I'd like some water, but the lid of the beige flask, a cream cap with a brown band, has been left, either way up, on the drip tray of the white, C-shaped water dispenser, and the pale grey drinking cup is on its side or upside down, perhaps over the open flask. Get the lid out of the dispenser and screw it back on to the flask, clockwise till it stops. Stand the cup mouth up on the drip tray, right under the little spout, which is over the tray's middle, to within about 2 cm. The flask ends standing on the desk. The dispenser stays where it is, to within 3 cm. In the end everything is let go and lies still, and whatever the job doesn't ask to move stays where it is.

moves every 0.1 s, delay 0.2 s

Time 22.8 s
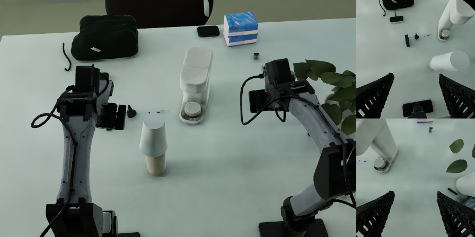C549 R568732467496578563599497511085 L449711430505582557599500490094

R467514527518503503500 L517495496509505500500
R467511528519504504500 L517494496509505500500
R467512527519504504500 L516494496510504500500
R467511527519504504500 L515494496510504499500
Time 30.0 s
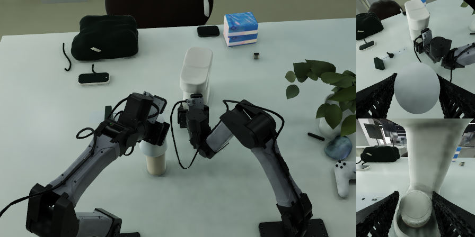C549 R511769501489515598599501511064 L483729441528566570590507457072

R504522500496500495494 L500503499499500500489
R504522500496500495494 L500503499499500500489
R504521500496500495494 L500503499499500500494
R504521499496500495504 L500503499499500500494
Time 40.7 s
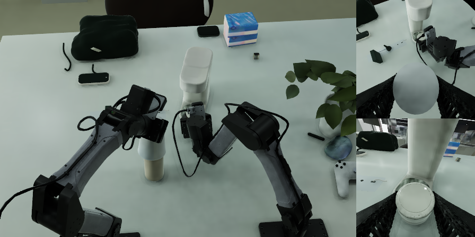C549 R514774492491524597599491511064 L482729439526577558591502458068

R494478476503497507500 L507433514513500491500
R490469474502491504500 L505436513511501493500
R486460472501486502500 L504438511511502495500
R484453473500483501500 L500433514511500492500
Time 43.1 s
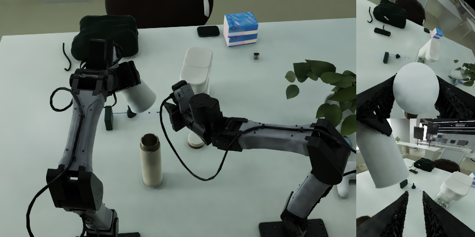C549 R490714450441522578578493562030 L462697458525564573590457507068

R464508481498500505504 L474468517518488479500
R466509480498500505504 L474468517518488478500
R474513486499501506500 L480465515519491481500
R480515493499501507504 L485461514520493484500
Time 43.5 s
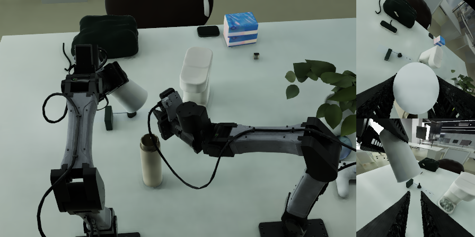C549 R482717443440524576577492563022 L453703461524563574579443523068

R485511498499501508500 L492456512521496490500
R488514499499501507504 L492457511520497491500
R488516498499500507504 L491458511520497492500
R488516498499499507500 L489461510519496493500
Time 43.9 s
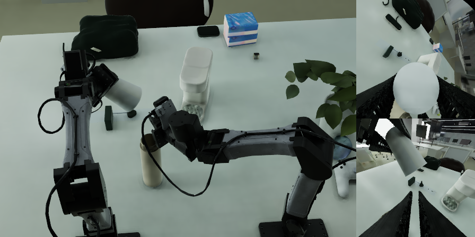C549 R480721441441524577578492562014 L448707463525560576565431533068

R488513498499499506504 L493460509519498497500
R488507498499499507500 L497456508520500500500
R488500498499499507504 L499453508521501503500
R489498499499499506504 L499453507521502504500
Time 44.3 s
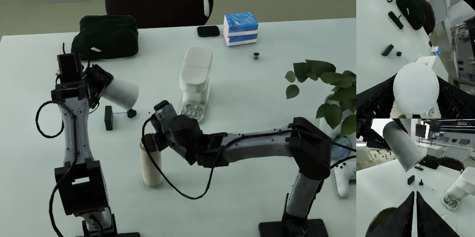C549 R480724441442524577578492562006 L445708463526559577556426537068

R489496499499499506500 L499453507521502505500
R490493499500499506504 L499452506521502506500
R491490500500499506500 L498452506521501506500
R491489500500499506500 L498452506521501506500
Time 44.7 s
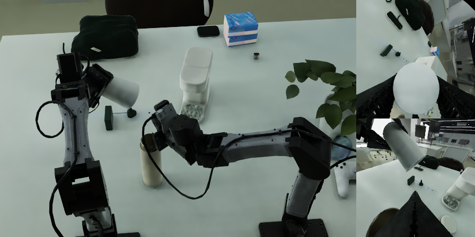C549 R480724441442524578579492561000 L445707464526558577556425536068

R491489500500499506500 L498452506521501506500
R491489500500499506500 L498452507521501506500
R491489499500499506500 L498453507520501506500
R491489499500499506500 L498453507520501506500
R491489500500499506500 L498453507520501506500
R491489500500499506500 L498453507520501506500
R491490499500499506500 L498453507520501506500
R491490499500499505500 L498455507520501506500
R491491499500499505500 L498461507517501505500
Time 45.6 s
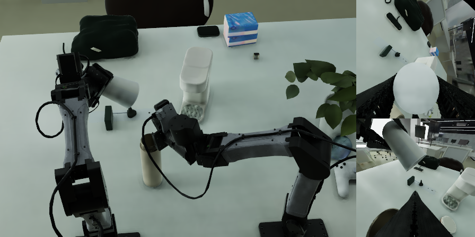C549 R480723441442523578579492561000 L445706464526556579556425535068

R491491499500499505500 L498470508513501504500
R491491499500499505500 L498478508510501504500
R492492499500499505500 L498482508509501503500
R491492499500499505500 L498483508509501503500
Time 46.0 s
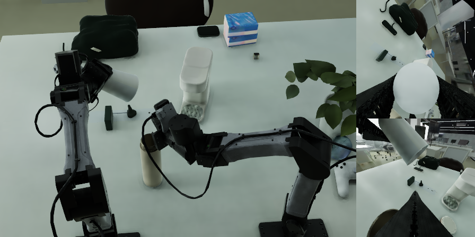C549 R480723441442523578579492561000 L445700463525550583558424528068

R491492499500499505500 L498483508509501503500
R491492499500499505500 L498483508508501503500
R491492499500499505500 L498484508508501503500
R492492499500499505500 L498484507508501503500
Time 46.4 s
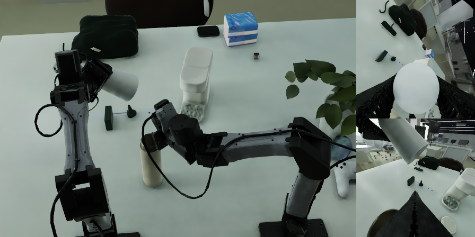C549 R480723441442523578579492561000 L445699464525549583558423528068

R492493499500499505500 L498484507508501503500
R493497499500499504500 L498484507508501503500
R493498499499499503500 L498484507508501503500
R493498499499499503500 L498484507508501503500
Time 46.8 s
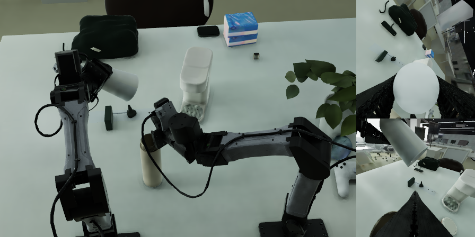C549 R479721441442522578579493561000 L445699464525549583558423528068

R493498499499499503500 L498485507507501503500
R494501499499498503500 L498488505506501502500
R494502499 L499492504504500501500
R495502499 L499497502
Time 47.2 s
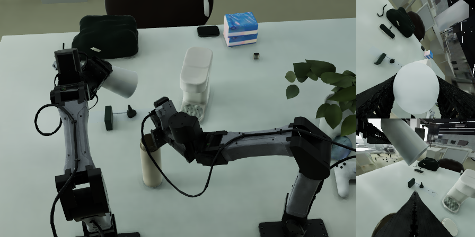C549 R479720441441521578579494561000 L445697465525546585560424524068

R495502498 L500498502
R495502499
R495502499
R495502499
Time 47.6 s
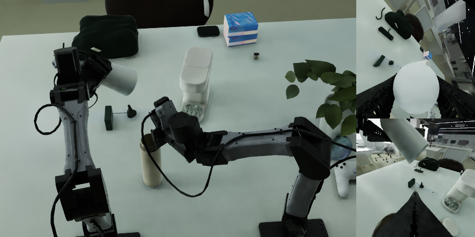C549 R479720441441521578579494561000 L444696465524544586560423522068

R495496499500496502500 L506509505495501495500
R496489499500494503500 L512518510489503490500
R499480501500495503500 L520521513485503484500
R503472504500495504500 L525525514481502480500
R508467510500501510500 L529526510480502479500
R514467515499505515500 L528522506481501480500
R511487516497508516500 L527520505481500480500
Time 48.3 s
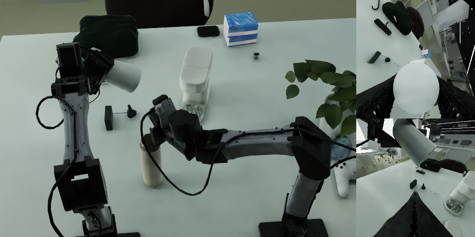C549 R478717441439520577578496563000 L448697470530547583553419526068

R506504518495509517500 L528520506481500479500
R507504520495510521540 L529521507480501479500
R508507521494511523540 L528522507479501479500
R511507521494511524540 L528522506479500480500
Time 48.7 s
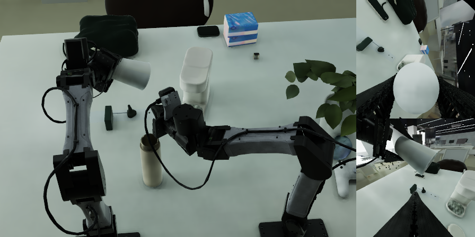C549 R479712444441514579581509559008 L455699472539550577540415535068

R513503519495511526540 L529521504479500481500
R516501518495511527540 L529520503479500481500
R518501517495511527528 L529520504479500482500
R520502517495511527512 L528520504478500482500
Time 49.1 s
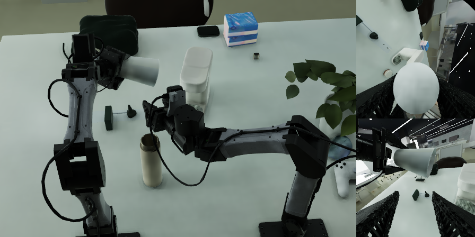C549 R481711449446505584581531550074 L461701476548552571526414545068

R522503516495510527500 L529521503477501483500
R523505515495510527500 L529521503477501483500
R523506515496509526500 L529521502477501483500
R523507514496509526500 L529521501477500483500
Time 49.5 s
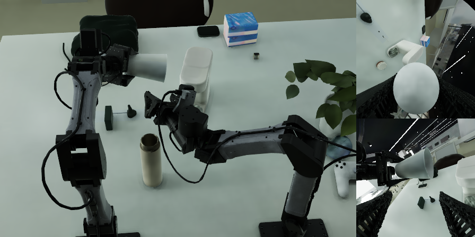C549 R485708452455495589574554541094 L468701478555552565514417554068

R524508514496509526500 L529520501476500483500
R525508514496509526500 L530520501476500484500
R525508514497508526500 L530520501476500484500
R525508515497508526500 L531521501475501484500
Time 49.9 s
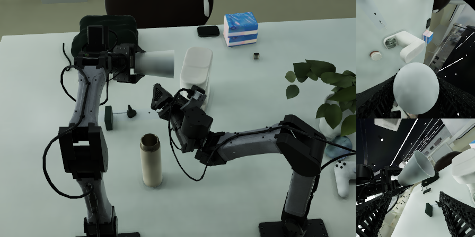C549 R491706455465487593560573533094 L475702481563552558503423564068

R525508516498508526500 L531521501474501484500
R522504518499507525500 L532520502473501483500
R519500521499506524500 L534520501471501483500
R508503520499502514500 L530520499473501485500
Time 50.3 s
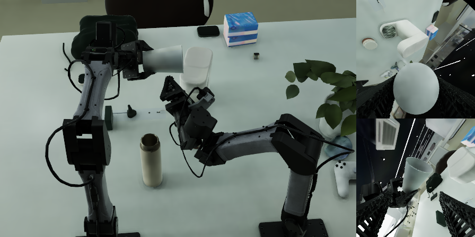C549 R497703459478481596539588527094 L482703483570550551494433574068

R498504518499498506500 L525520497476501487500
R493504516500496501500 L520520495478501490500
R491506515500496498500 L518519496480501492500
R495503510499498497500 L512510496488500495500
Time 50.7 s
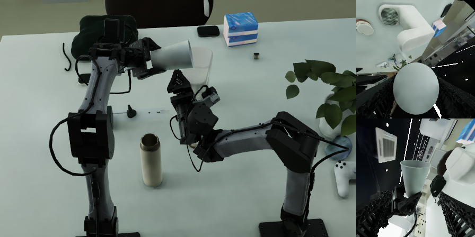C549 R501702464485479597526593525094 L489703485576547544486445582068

R501499505499501496500 L506503494494500497500
R501501503499501496500 L503503494495500498500
R501502503499500495500 L503504494496500499500
R500502503499500495500 L504504493495500499500
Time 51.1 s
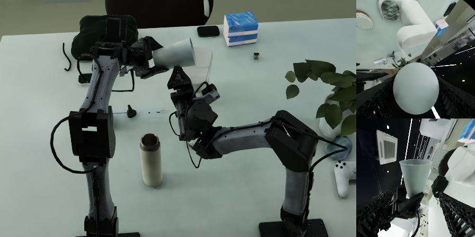C549 R501701466486478596523594525094 L490703486578546543484449584068

R500502503499500495500 L503505493495500499500
R500502503499500495500 L503505493495500499500
R500502503499500495500 L504505493495500499500
R500502503499500495500 L504505493495500499500
R500502502499500495500 L503505493495500499500
R500501502499500496500 L503505493495500499500
R501500502 L503505493495500499500
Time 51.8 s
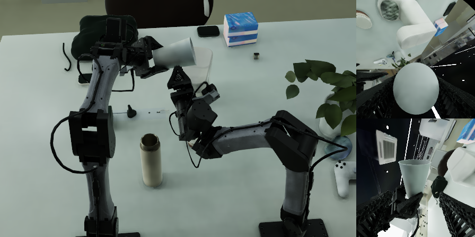C549 R501702466486479597525594524094 L490703486578546543484448584068

R501498501 L504505493495500499500
R502498501 L503505493495500499500
R502497501 L503505493495500499500
R502497501 L503505493495500499500
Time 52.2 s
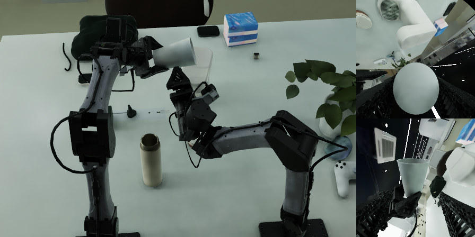C549 R501702466486480597526594523094 L490703486578546543484448584068

R495497514500496499500 L503504495496500499500
R488497528499492500500 L502503496498500499500
R486498527499491500500 L502503496
R483504531498491499500 L502503496
R479513532497492496500 L502504495497500500500
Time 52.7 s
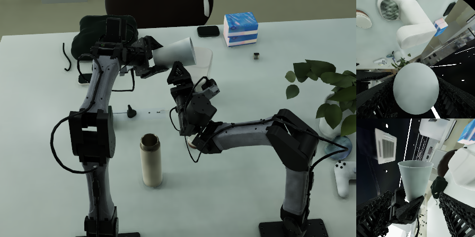C549 R501698470486478597524594525094 L490702486578546544483448584068

R481515526497494496500 L502504495496500500500
R486514525497495496500 L502504495496500500500
R487512522498495497500 L501504495496500500500
R487510523498495498500 L501504495496500500500
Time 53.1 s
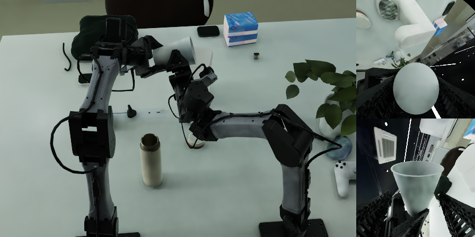C549 R499697479483479596523594525094 L490702486578545544483448584068

R488511523498496498500 L502504495496500500500
R488513520498496497500 L502504495496500500500
R489513518498496497500 L501504495496500500500
R490513513498496497500 L502504495496500500500
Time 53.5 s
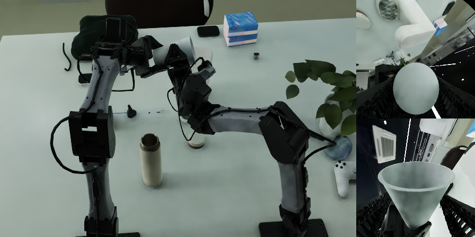C549 R497696485482479596523594525094 L490702486578545544483448583068

R492513509498496498500 L502504495496500500500
R492513506498497498500 L502504495496500500500
R494511504 L501504495496500500500
R496508503499499499500 L501504495496500500500
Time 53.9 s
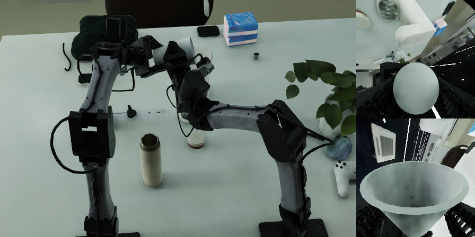C549 R497696487481480596524594525094 L490702486578545544483448583068

R498505502 L502504495496500500500
R500503501500501500500 L502504495496500500500
R501501500 L501504495496500500500
R502499500 L501504495496500500500
R501500500500501500494 L501504495496500500500
R501500500500501500494 L502504495496500500500
R500499499500501500488 L502504495496500500500
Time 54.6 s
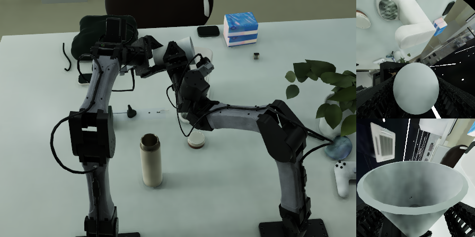C549 R497696488481480596524594524093 L490702486578545544483448583068

R500499500500501500488 L501504495497500500500
R500499500500500500488 L501504495497500500500
R501500500500500500488 L502504495497500500500
R500500500500500500494 L502504495497500500500
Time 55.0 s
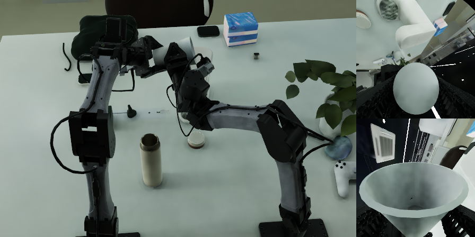C549 R497696488482480596524594524079 L490702486578545544483448584068

R500500500500500500494 L502504495497500500500
R500500500500500500494 L501504496497500500500
R500500500500500500504 L501504496497500500500
L501504496497500500500
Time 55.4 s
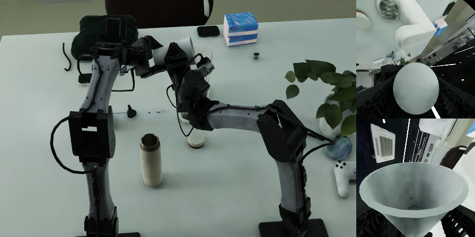C549 R497696488482480596524594524079 L490702486578545544483448584068

L501504495497500500500
L501504496497500500500
L501504496497500500500
L501504496497500500500
L501504496497500500500
L501503496497500500500
L501504496497500500500
L501503496
L501504496497500500500
L501503496497500500500
L501504496497500500527
L501504496497500500527
L501503496498501500517
L501503498
L502503499
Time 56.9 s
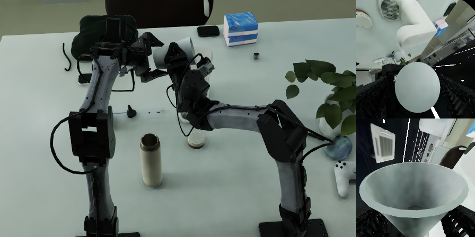C549 R497696488483480596524594524079 L490702485578546543483449584093

L502503499
L494497492498502499500
L485492484497503499500
R504501499502498498500 L475485480498502498500
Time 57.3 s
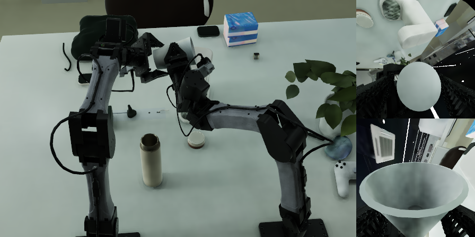C549 R497696488483480597524594523079 L490703485577547543483451585093

R508501498503497495500 L468476479
R518508493504497490500 L477492485499502504500
R529512489504498486500 L492513491496504510500
R527503489505498490500 L501522495495505510500
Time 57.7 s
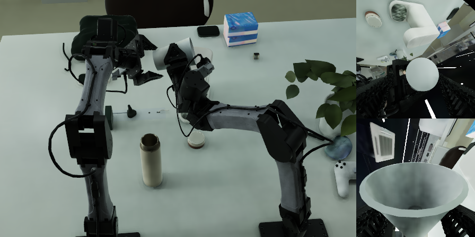C549 R498699488481482597529593523079 L482700480577548541482454587093

R528498485506498489500 L509536497493506514500
R528502482507497487500 L516546499492506517500
R528508481506498485500 L517547500492506517500
R529510481506498484500 L519549499492506519500
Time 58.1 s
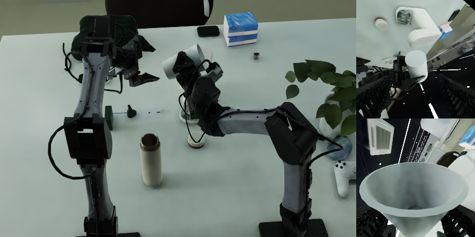C549 R506704485479485597540589523079 L484701476575555537489455589093

R529510480506498484500 L518550500492506521500
R526508481506498486500 L515547502493505520500
R526506481506498486500 L516548500493506521500
R526507479507497485500 L515550498493506523500
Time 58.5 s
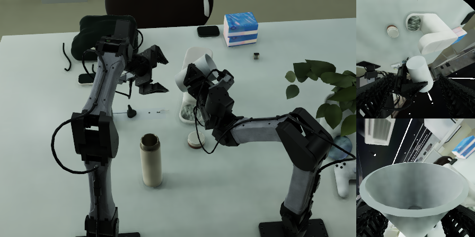C549 R515711480477488597555580523079 L493711472568568528502460592093

R524507480506497486500 L512546499494506521500
R525508482507498485500 L513548495493506522500
R526510483507498484500 L511550492492505524500
R522510486506498486500 L508544494493504521500
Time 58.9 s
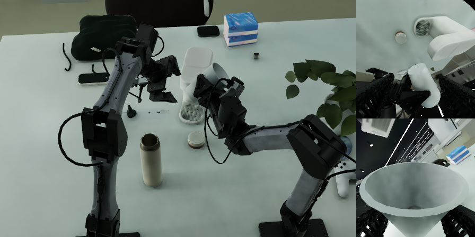C549 R523716475474491596567570524079 L500720469557580520515466593093

R524512488506498485500 L508546491492504523500
R525513489507497484500 L505549489491503525500
R521511489507497486500 L502543492492501522500
R519513491506497486500 L501549496493501522494
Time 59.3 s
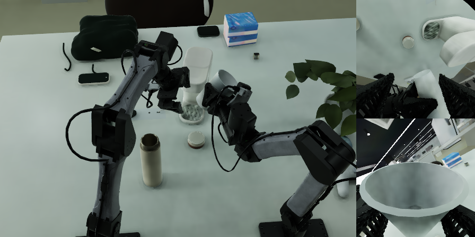C549 R531723472473495596579556525079 L506730465542590512527475593093

R516513493507497486500 L500553503494501522494
R519515494506497485500 L500556506494501522493
R520522496505497484500 L502559503493502523500
R519527497503497482500 L501558500493502523500
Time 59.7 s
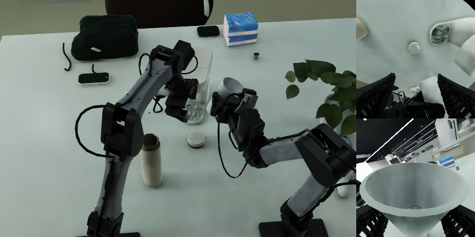C549 R538730472473499596587543525079 L510741463527596508534483592087

R515528497503496483500 L499550499495502521500
R517532497502496481500 L498551499496501520500
R520532496503496480500 L498554500496501518500
R519525495504496483500 L497552501496500516500
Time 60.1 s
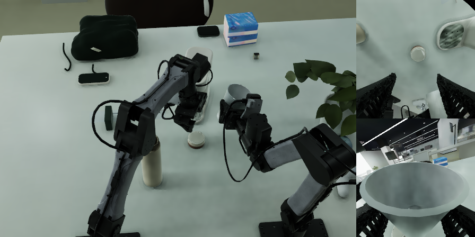C549 R544738473473503596592529525079 L513752462514599504539491592085

R518521494504496483500 L497550504497500513500
R516517494505495484500 L496546506497499511500
R516516494505496485500 L495541507498499509500
R513515494504496487500 L495538506498499508500
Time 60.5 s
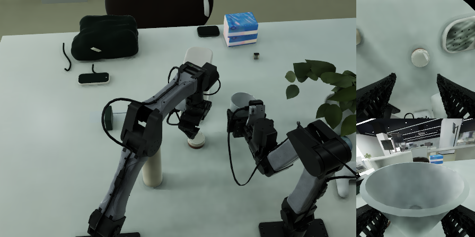C549 R552748473474510596596510525079 L515761462506600503541495591085

R507505494504497492500 L495528505498500507500
R503496496505498496500 L495521504498500506500
R501493496505499499500 L494517503499501505500
R501492497505499500500 L495514504499501504500
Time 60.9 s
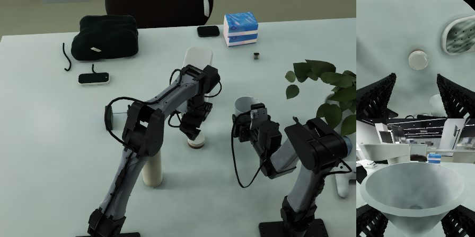C549 R555752473474513596597501526079 L516763464506600504540494591085

R502491498504500501500 L495511504500501504500
R502490499504501501500 L495509504500501504500
R502489500505501502500 L495506504500501503500
R502488500505501502500 L495505504
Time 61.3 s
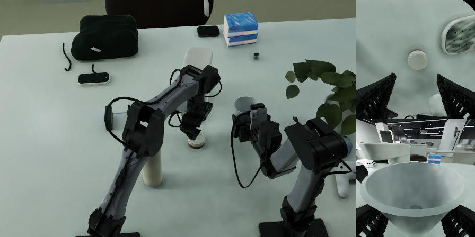C549 R555752473474513596597499526079 L516763464506600504540494591085

R501488500505501502500 L495505504
R501488499505501502500 L495505504
R501488500505501502500 L495505504
R502488500505501502500 L495505504
R502488500505501502500 L495505504
R502488500505501502500 L495505504
R501488500505501502500 L495505504
R502488500505501502500 L495505504
R502488500505501502500 L495506503500501503500
R502488500505501502500 L494508502499501503500
R501488499505500502500 L494508502499501503500
R501488499505500502500 L495508502499501503500
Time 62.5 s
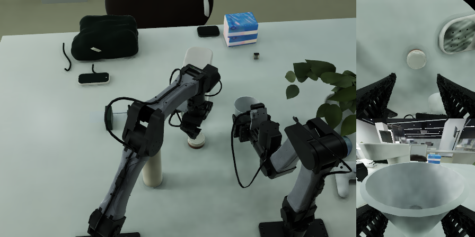C549 R556752473475513596597499526079 L516763465507600505541493591085

R501488499504500502500 L495508501499501503500
R501489499504500502500 L496523501497503505500
R501489499504500502500 L496538500495504506500
R501490499504500502500 L496543500494504507500
R501490499504500502500 L495552500493503507500
R501489499504500502500 L495556499493503507500
R501489499504500502500 L494553499494502506500
R501490499504500502500 L494549499495502505500
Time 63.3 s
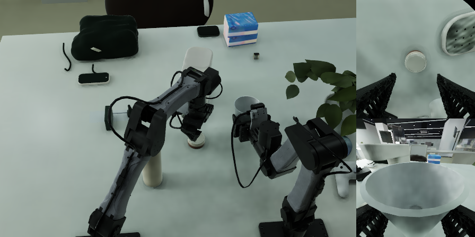C549 R556752473475513596597499526079 L517768465506600503542494590085

R501489499504500502500 L494544499496502504500
R501490499504500502500 L494542498496502504500
R501489499504500502500 L494540498496501504500
R501489499504500502500 L494539498496501504500
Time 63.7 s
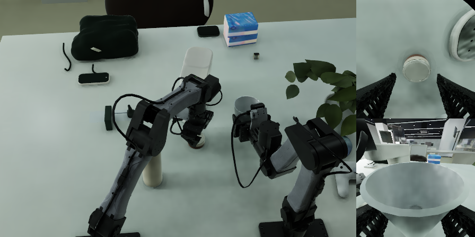C549 R556752473475513596597499526079 L517776465505600502543496590085

R501490499504500502500 L494535497496501505500
R501489500504500502500 L493532496496501505500
R501489499504500502500 L493518498498500504500
R501489499504500502500 L493507501500499503500
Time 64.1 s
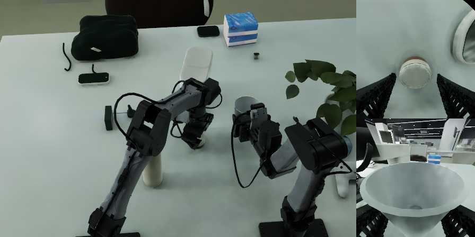C549 R556752473475513596597499526079 L518779466506600503543495590085

R501490499504500502500 L493506501499499503500
R501489499504500502500 L493506500499499503500
R501490499504500502500 L493506500499499503500
R501490499504500502500 L494506500499499503500
R501489499504500502500 L494506500499500503500
R501490499504500502500 L494506500499500503500
R501490499504500502500 L494506500499499503500
R501489499504500502500 L494506500499499503500
R501490499504500502500 L494506500499500503500
R501489499504500502500 L494506500499499503500
R501490499504500501500 L494506500499499503500
R501490499504500501500 L494506500499500503500
R501490499504500502500 L494506500499500503500
R501490499504500502500 L490511500499499505500
R501489499504500502500 L488515500498499506500
R501489499504500502500 L486518500498499507500
R501489499504500502500 L484520500497499508500
R501490499504500502500 L485520500497499508500
R501490499504500502500 L485520499497499507500
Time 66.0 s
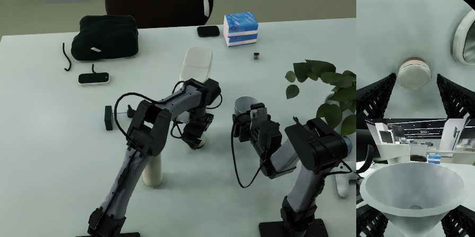C549 R556752473475513596597499526079 L518780467505600504543494590085

R501490499504500502500 L486520499497499507500
R501490499504500501500 L486520499497499507500
R501490499504500501500 L486520499497499507500
R501492499503500501500 L490515499497499505500
